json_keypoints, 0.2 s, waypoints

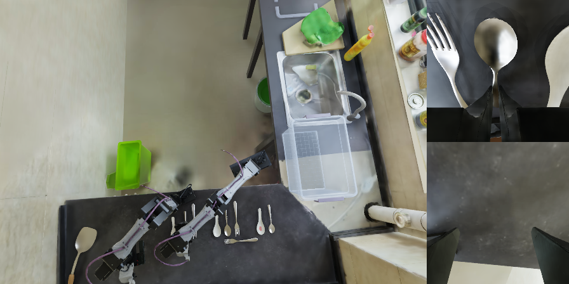R 125 -480 133, 28 -3 -96, -19 -98 -2, 86. L 139 -232 14, 2 3 -100, -33 -94 -4, 6. Camera -5 -1 1348, -16 7 -99, 41 91 0
{"right": {"points": [91.4, -475.9, 248.0, 135.1, -427.9, 133.9, 114.6, -532.0, 131.7]}, "left": {"points": [135.6, -236.3, 134.1, 134.2, -244.8, 13.7, 142.8, -220.0, 14.7]}}

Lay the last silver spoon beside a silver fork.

{"right": {"points": [91.5, -475.8, 247.8, 135.3, -427.7, 133.8, 114.7, -532.4, 131.6]}, "left": {"points": [135.6, -236.5, 132.1, 136.1, -240.3, 11.7, 142.4, -221.3, 12.8]}}
